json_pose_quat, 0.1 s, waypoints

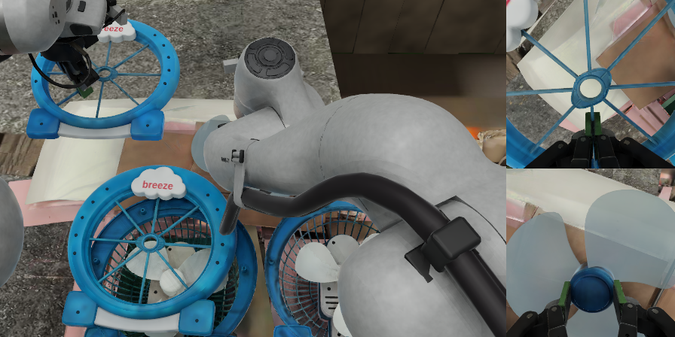R 651 7 92, 25 6 -97, 25 -97 1, 51. L 698 317 191, 2 -3 -100, -71 -71 0, 5. Camera 71 8 971, 51 0 -86, 0 -100 0
{"right": {"position": [0.651, 0.007, 0.092], "rotation": [0.014, -0.983, -0.127, -0.130], "gripper": 0.051}, "left": {"position": [0.698, 0.317, 0.191], "rotation": [0.009, 0.924, -0.382, 0.017], "gripper": 0.005}}

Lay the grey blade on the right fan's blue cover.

{"right": {"position": [0.657, -0.027, 0.142], "rotation": [0.014, -0.984, -0.129, -0.123], "gripper": 0.012}, "left": {"position": [0.698, 0.283, 0.179], "rotation": [0.009, 0.924, -0.383, 0.016], "gripper": 0.000}}
